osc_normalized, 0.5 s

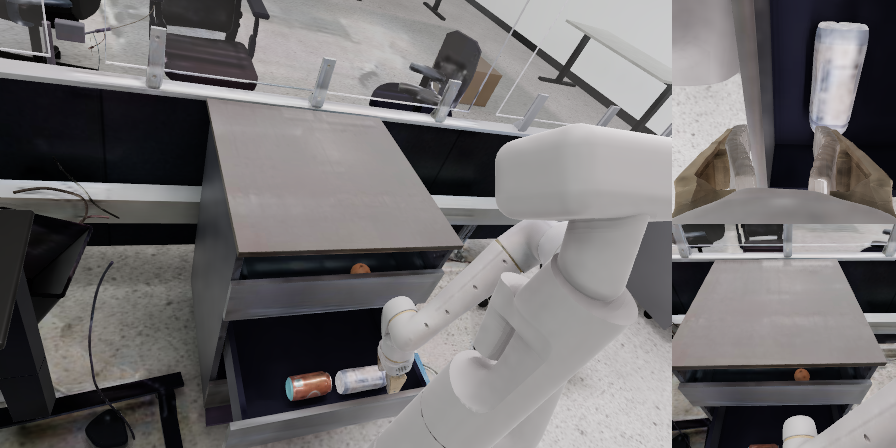R 241 -107 -322, -3 -21 -98, 100 1 -3, 52. Camera -208 510 700, 65 -41 -64, -29 -91 29

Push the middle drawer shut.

[-0.186, 0.015, 0.001, 0.014, 0.097, -0.024, 0.75]
